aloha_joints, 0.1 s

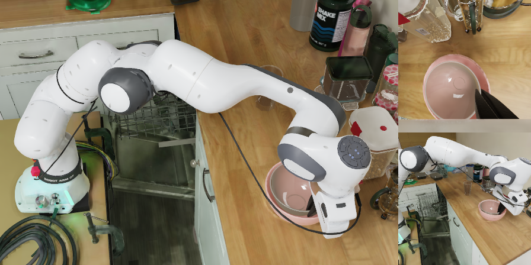R joints -20 37 -19 -71 24 100 5, 620 -343 361, 0 24 -97, -4 -97 -24, 5. Camera 206 -950 1436, 13 65 -75, 98 -20 0
[-0.349, 0.648, -0.336, -1.239, 0.423, 1.747, 0.085, 0.06]

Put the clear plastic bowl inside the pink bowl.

[-0.348, 0.662, -0.337, -1.216, 0.417, 1.732, 0.094, 0.24]
